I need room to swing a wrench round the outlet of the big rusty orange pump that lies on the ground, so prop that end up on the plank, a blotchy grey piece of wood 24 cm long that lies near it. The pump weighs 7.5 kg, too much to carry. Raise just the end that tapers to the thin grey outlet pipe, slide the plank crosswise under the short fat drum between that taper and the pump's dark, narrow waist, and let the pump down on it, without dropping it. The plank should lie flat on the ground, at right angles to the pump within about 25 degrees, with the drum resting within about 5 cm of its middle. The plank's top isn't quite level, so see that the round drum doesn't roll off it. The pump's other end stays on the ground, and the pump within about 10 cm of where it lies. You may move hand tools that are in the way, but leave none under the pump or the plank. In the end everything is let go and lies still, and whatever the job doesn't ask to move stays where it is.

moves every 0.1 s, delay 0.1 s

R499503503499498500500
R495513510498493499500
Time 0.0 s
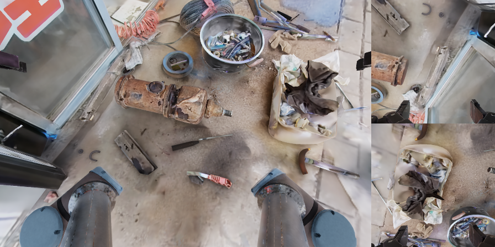C566 R615582322505586550400502506088 L388586328500588548400500499087

R487528521495485498500
R476547534492475497500
R461567545489465495500
R444587552486456494500
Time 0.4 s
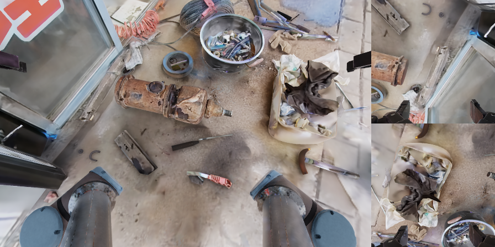C566 R612587326501588547400504495088 L388586328500588548400500499087

R424605554484449492500
R435586541487459493500
R420596534487455492500
R407604525487452492500
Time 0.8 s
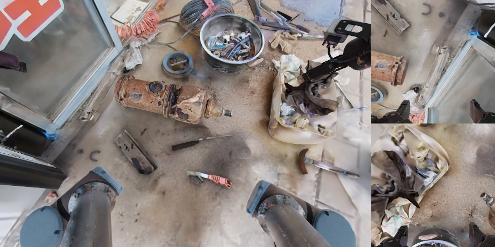C566 R600606338491593536408506462088 L388586328500588548400500499087

R424584516490462493500
R411594507489457492500
R405599496489456492500
R424579493491465493500
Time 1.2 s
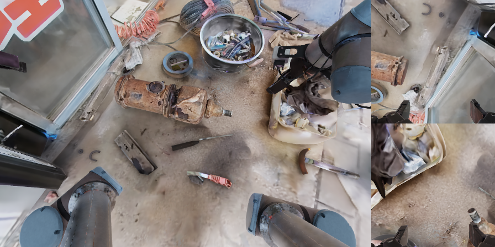C566 R581628344486596523427506432088 L388586328500588548400500499087

R420583485491463493500
R425579478492465493500
R430574475493467493500
R444560476494473494500
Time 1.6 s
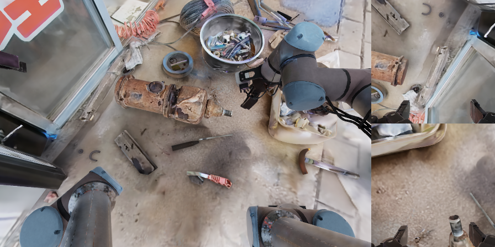C566 R561649342487599511452503412088 L388586328500588548400500499087

R462541482496481496500
R478525488497489498500
R488513494499494499500
R494507497499497500500
